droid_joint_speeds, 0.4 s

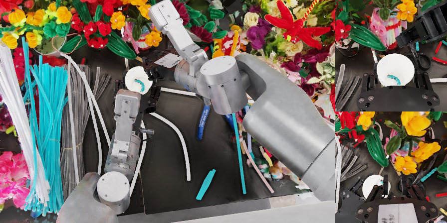R joints 11 12 -44 -77 37 36 -12, 425 22 83, 49 42 -76, 44 -88 -20, 22. L joints 6 6 35 -52 -7 -28 11, 393 57 40, 91 -28 -31, -30 -95 0, 54. Camera 123 35 1035, 19 -3 -98, -14 -99 0

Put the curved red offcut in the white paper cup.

[-0.55, 0.00, 0.52, -0.03, -0.92, -0.56, 0.50, 0.68, 0.00, 0.00, 0.00, 0.00, 0.00, 0.00, 0.00, 0.24]
